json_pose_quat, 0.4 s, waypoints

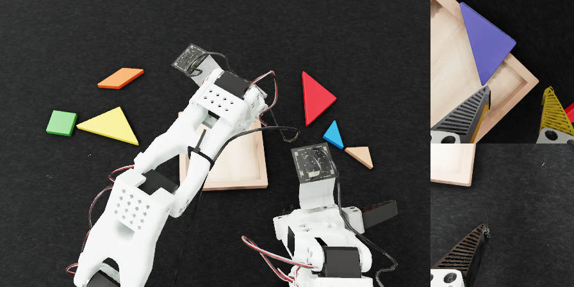R 127 -130 34, 52 -1 -85, 16 -98 11, 110. L 259 -59 37, 23 -14 -96, 67 -69 26, 39. Camera -17 5 540, 43 -4 -90, -2 -100 3
{"right": {"position": [0.127, -0.130, 0.034], "rotation": [0.030, 0.958, 0.095, 0.269], "gripper": 0.110}, "left": {"position": [0.259, -0.059, 0.037], "rotation": [0.109, 0.917, 0.376, 0.080], "gripper": 0.039}}

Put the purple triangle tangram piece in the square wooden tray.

{"right": {"position": [0.128, -0.129, 0.036], "gripper": 0.108}, "left": {"position": [0.273, -0.024, 0.054], "rotation": [0.098, 0.906, 0.404, 0.082]}}
